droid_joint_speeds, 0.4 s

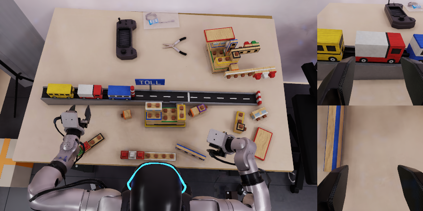R joints -12 -69 -4 -19 13 35 75, 235 -203 69, 19 49 -85, 95 -30 4, 55. L joints -25 103 -56 -13 -98 -31 11, 331 308 144, 97 2 -26, 2 -100 0, 51. Camera 49 -6 985, 34 2 -94, 6 -100 0

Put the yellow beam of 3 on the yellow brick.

[-1.03, -0.28, 1.05, 0.38, -0.33, 0.12, 0.21, 0.33, 0.00, 0.00, 0.00, 0.00, 0.00, 0.00, 0.00, 0.37]
